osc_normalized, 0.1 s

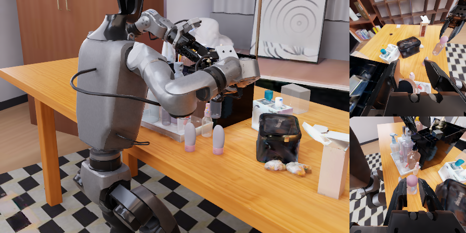R 188 -192 211, 31 83 -47, 94 -34 1, 23. L 278 -43 252, 28 -85 -45, -96 -28 -8, 50. Camera -593 -972 530, 59 73 -35, 78 -63 1

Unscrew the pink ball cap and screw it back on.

[-0.016, -0.016, -0.026, -0.003, -0.001, 0.011, 0.71, 0.000, 0.000, 0.000, 0.000, 0.000, 0.000, -0.25]
